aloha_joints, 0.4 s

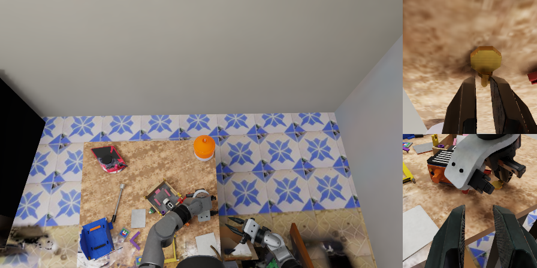R joints -4 -57 36 6 43 -28 37, 226 -111 92, 47 84 -25, 87 -49 0, 21. L joints -77 6 -87 53 48 -16 -52, 351 -5 14, 40 5 -91, -14 99 0, 10. Camera 73 13 1146, 44 -3 -90, -3 -100 2
[-1.343, 0.111, -1.516, 0.917, 0.832, -0.286, -0.911, 0.12, -0.072, -0.998, 0.621, 0.107, 0.742, -0.487, 0.645, 0.25]

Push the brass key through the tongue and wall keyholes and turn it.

[-1.353, 0.140, -1.497, 0.857, 0.816, -0.281, -0.952, 0.00, -0.072, -0.998, 0.621, 0.107, 0.742, -0.487, 0.645, 0.26]
